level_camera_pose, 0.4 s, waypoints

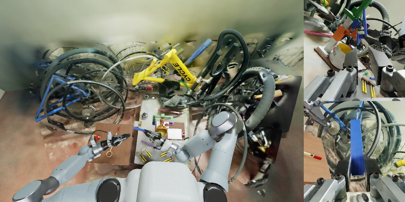R -60 978 262, -83 6 55, 40 -62 67, 18. L -173 983 234, 92 2 39, 31 -64 -70, 17. Camera 1187, -1 89 46, 100 1 0
R485745315417506555540438567018 L457746309592502539531436430017

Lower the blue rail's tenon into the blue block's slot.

R494735320419503559521408533000 L462731318596521518523471407017
